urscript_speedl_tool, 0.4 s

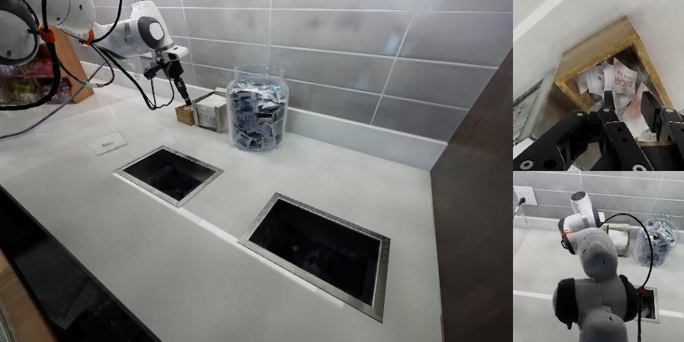R -294 320 905, 24 97 9, -37 0 93, 33. Camera 403, 1 61 79, 100 -2 0

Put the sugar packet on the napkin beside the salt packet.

speedl(in_tool([0.004, -0.002, 0.013, 0.00, 0.00, 0.00]), a=5)
rq_move(160)
